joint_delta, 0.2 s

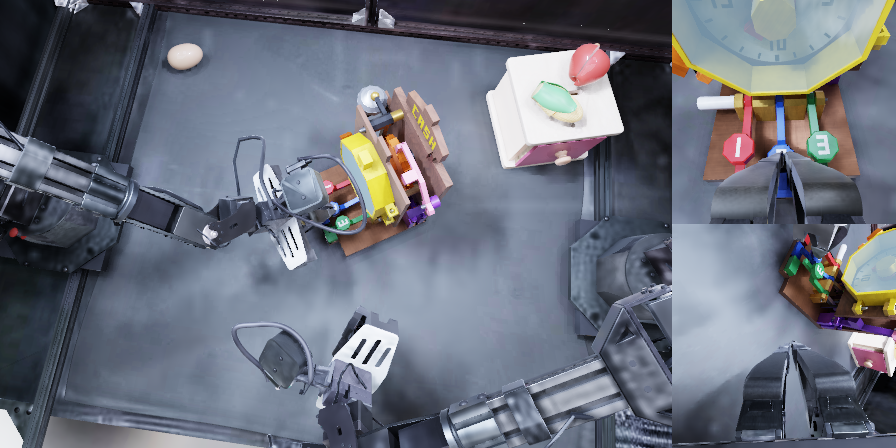R joints 32 31 -12 -38 93 56, -110 -41 112, 69 5 -72, 70 -32 64, 0. L joints -7 11 40 -85 -30 58, 47 27 60, 39 -65 -65, -87 -50 -1, 0. Camera -128 -18 718, 23 4 -97, 13 -99 -1

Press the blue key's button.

L507477489458501548500
